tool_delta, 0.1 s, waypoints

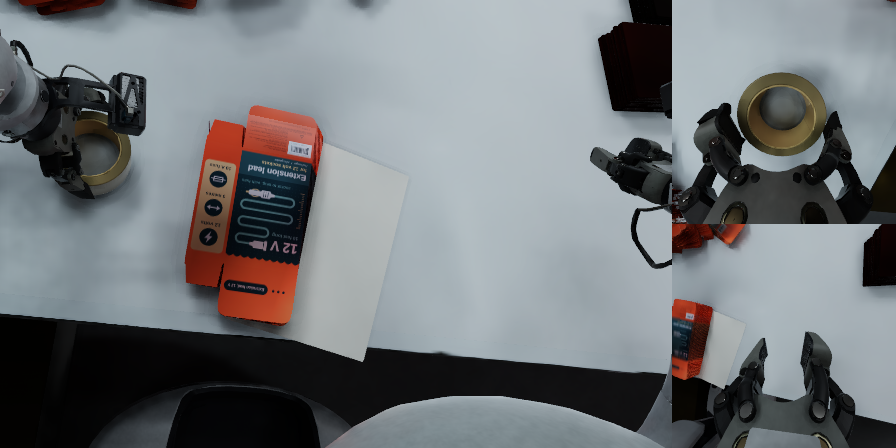R 577 629 283, -12 77 63, 99 7 11, 49. L -77 838 291, 43 90 3, 7 -1 -100, 112. Camera 874, 29 93 24, 95 -30 0

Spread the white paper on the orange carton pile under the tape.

R502494499494460511485 L525501454501500499472
